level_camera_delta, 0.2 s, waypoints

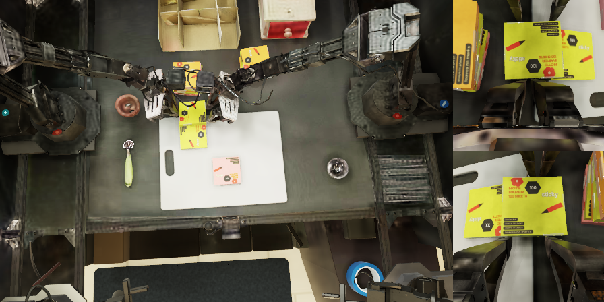R -50 978 312, -59 77 -24, -6 26 96, 40. L -148 979 319, 52 83 -20, 5 -26 -96, 4. Camera 1002, 0 98 20, 100 0 0

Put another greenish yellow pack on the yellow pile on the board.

R491470498502501505499 L512478502502498496499
